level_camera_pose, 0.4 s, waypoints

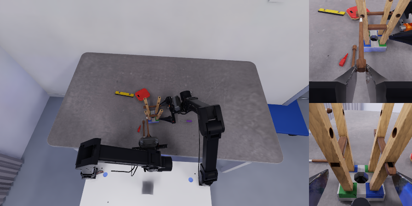R 35 905 462, -96 27 -10, -11 0 99, 86. L -28 844 283, -9 51 85, 99 2 10, 12. Camera 973, 0 86 50, 100 0 0
R509726365404527490489500599086 L493711321491551585599502510012

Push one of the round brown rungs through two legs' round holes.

R506727366404527490490500599087 L493711321491551585599501510000
